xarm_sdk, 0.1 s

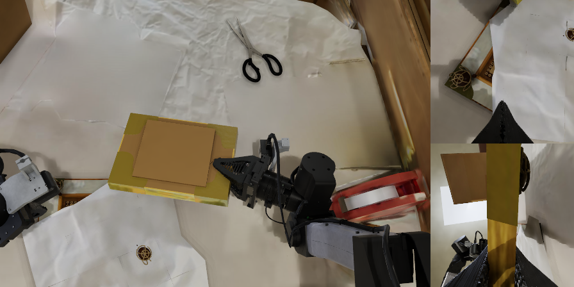R 317 -162 113, 50 85 -20, -17 -13 -98, 17. L 245 161 89, 19 -53 -82, -88 -46 9, 0. Camera 5 -12 857, 43 -18 -89, -8 -98 16
right.set_servo_cartesian([316.7, -162.2, 113.4, -101.6, 4.4, -31.3])
right.set_gripper_position(156)
left.set_servo_cartesian([245.1, 161.5, 89.2, 173.8, -34.1, -59.1])
left.set_gripper_position(0)

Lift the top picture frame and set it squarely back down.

right.set_servo_cartesian([322.0, -164.7, 133.6, -98.6, 0.3, -31.1])
right.set_gripper_position(0)
left.set_servo_cartesian([231.2, 161.0, 82.0, 172.8, -32.7, -59.8])
